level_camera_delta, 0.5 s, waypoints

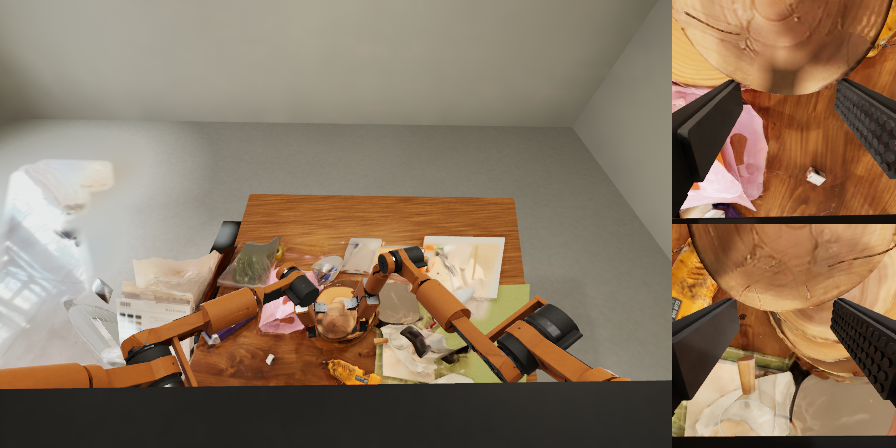R 62 957 384, -18 98 -2, -11 0 99, 60. L -57 965 373, 16 99 1, 10 0 -99, 62. Base. Camera 1107, 0 78 62, 100 0 0

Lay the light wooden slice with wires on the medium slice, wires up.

R507503517500500500499 L510503517500500500498 B500500500
